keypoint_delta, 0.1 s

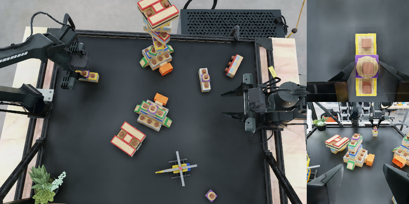R 233 759 214, -94 33 6, 7 1 100, 57. L -289 912 390, 35 94 -5, -14 0 -99, 31. Camera 959, 0 96 28, 100 0 0

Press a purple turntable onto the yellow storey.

R500500500500500496500500504 L501497500502502531494502469
